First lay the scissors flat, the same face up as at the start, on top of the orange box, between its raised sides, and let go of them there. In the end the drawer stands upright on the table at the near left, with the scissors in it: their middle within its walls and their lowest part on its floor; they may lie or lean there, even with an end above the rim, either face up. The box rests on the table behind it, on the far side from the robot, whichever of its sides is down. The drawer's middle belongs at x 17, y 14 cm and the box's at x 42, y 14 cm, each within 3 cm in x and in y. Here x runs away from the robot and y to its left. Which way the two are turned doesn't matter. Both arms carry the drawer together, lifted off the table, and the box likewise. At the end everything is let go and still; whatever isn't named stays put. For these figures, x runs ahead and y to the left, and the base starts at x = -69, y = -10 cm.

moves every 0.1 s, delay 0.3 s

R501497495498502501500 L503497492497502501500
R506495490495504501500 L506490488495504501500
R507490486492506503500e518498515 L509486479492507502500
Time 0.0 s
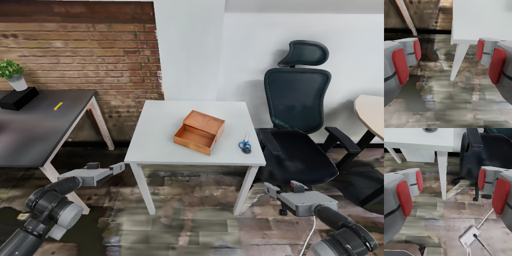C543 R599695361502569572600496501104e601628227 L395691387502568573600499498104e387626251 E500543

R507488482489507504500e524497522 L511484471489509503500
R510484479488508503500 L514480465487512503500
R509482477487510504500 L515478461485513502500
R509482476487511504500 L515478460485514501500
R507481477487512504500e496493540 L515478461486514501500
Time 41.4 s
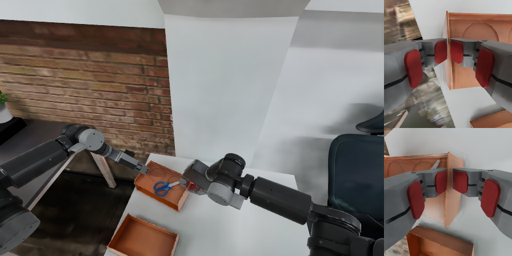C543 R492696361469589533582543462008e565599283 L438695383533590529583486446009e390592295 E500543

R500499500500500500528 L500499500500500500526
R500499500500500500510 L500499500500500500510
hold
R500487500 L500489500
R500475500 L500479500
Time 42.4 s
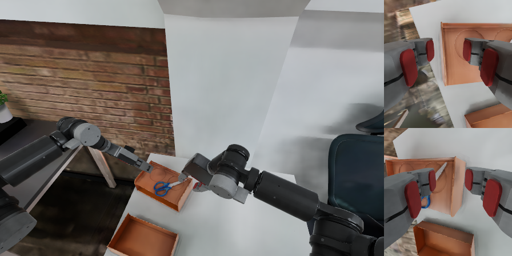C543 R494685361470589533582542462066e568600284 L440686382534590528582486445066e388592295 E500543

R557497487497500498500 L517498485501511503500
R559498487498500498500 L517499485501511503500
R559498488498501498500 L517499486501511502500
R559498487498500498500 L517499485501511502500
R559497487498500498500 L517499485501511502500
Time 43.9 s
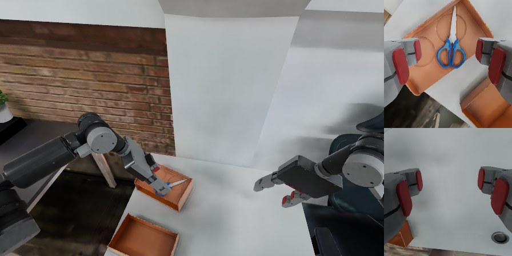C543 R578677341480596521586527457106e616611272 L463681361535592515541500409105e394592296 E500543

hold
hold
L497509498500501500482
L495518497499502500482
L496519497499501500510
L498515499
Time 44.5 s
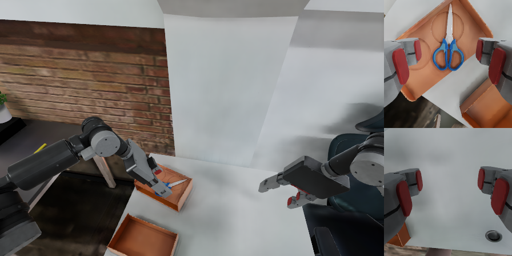C543 R581677340480596520586527457106e619610271 L465684360536592514539499408090e395593295 E500543

L499511499
L499508499
L500503500
L500500500
L500500500
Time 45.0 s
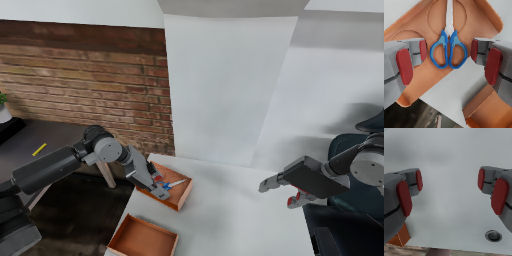C543 R581677340480596520586527457106e619610271 L463692359536593513537499407088e395595294 E500543

L505501500
hold
hold
hold
L500500500500500500466
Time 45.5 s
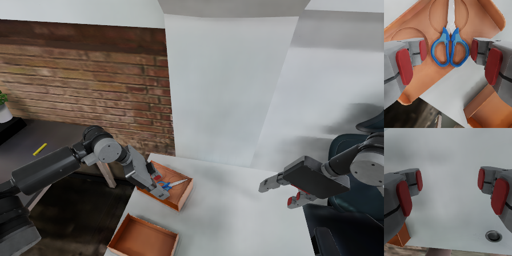C543 R581677340480596520586527457106e619610271 L462692360536592514538499407088e394595294 E500543

L500500500500500500466
L500500500500500500490
hold
L500500500500500500506
hold
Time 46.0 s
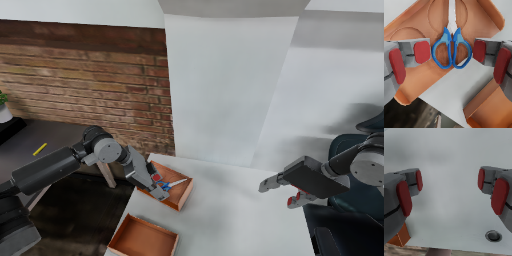C543 R581677340480596520586527457106e619610271 L462692360536592513537499407056e394595294 E500543

L500500500500500500505
L500500500500500500505
L500500500500500500505
L500500500500500500505
hold
L501495500
L503489500
L502484500
L501481501
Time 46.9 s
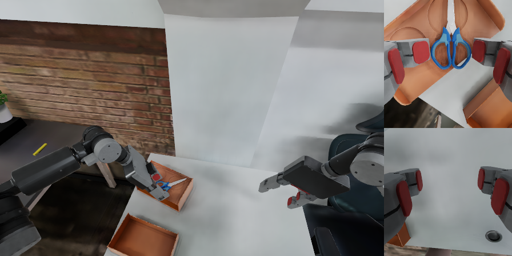C543 R581677340480596520586527457106e619610271 L462692359536593513537499407056e394595294 E500543

L501481501
L500483501
L500491501
L500497500
hold
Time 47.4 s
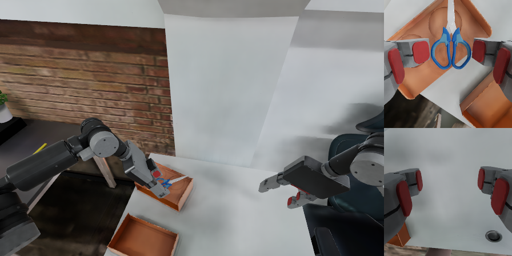C543 R581677340480596520586527457106e619610271 L463684359536593513537499407057e394593295 E500543

hold
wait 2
L496500489500505501500
L491501479500510503500
L484502464500515504500
L481501454500519505500
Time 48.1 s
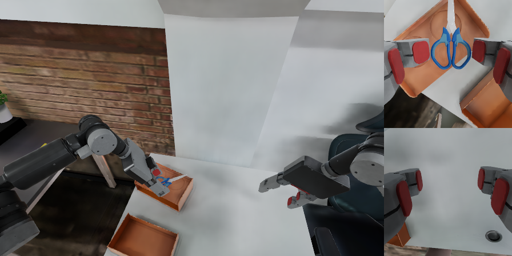C543 R581677340480596520586527457106e619610271 L463682358536593513536499407057e392593295 E500543

L477502447500522506500
L476502444500524505500
L476503443500524504500e482516485
L476502443500524504500e486517484
L481507453499520504500
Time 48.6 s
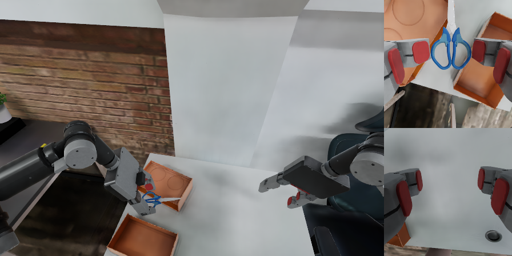C543 R581677340480596520586527457106e619610271 L454682337530595502503501400057e383597292 E500543

L484513462499516504500
L491521477501509505500
L496529489502504506500e517522486
L499529495501502506500e523524485
L502527496501500504500
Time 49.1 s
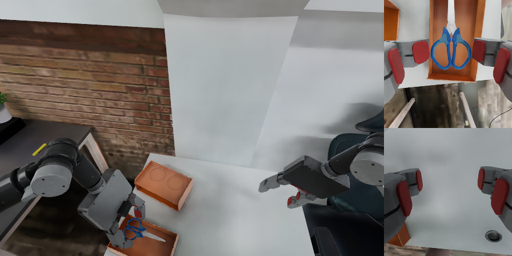C543 R581677340480596520586527457106e619610271 L443686313522597492468499405057e376603286 E500543

L501521499
L500516498e510512489
L500508499e510509492
L502502498
hold
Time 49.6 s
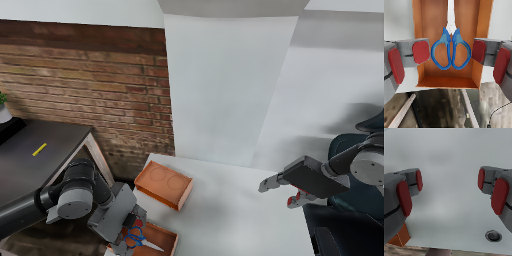C543 R581677340480596520586527457106e619610271 L442700311514599494465500406057e382611280 E500543

hold
hold
L500501500500500500530
L500502500500500500530
L499501500500500501508
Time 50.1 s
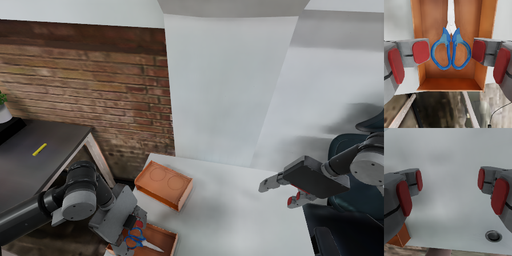C543 R581677340480596520586527457106e619610271 L442701310514599494465499406057e384613278 E500543

L500501500e510506494
Le511508492
L502499499
L500488500
L499479500
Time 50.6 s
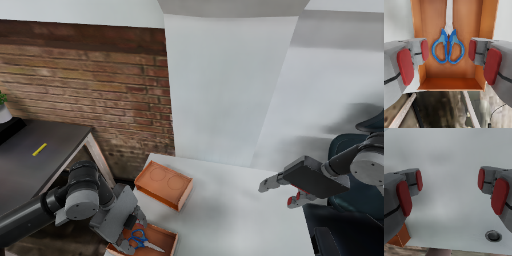C543 R581677340480596520586527457106e619610271 L442701311513599494465499406079e386614278 E500543

L499473500
L499471500e511499502
L490471498500500499527e505501499
L482472494500500499527
L473474492500500500510
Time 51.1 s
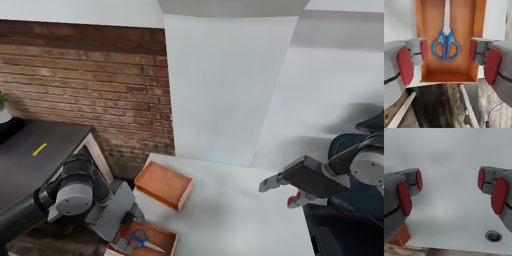C543 R581677340480596520586527457106e619610271 L441693310512599494465498406080e387613279 E500543

L471474491
L476480493
L483486495
L491493498
L497499500
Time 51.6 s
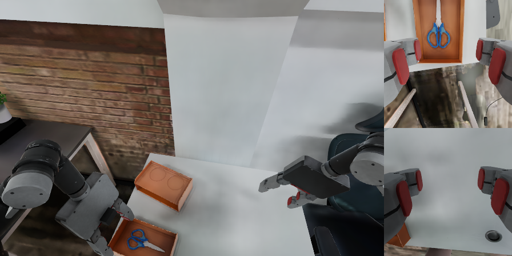C543 R581677340480596520586527457106e619610271 L431678306513599494464499407106e384612279 E500543

hold
hold
hold
hold
hold
hold
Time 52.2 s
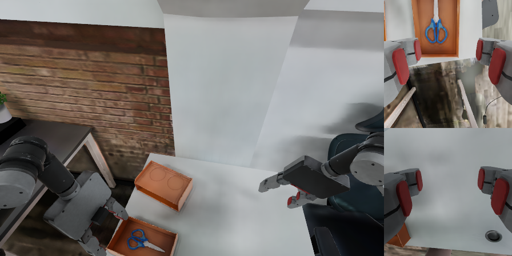C543 R581677340480596520586527457106e619610271 L428675306513599494464499407106e382611279 E500543

hold
hold
hold
hold
hold
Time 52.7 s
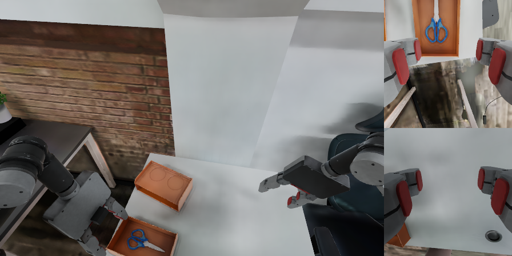C543 R581677340480596520586527457106e619610271 L427676306513599494465499406106e382612279 E500543

hold
hold
hold
hold
hold
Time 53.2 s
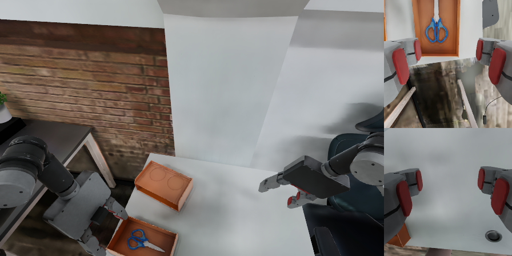C543 R581677340480596520586527457106e619610271 L427676306513599494465499406106e382612279 E500543

done
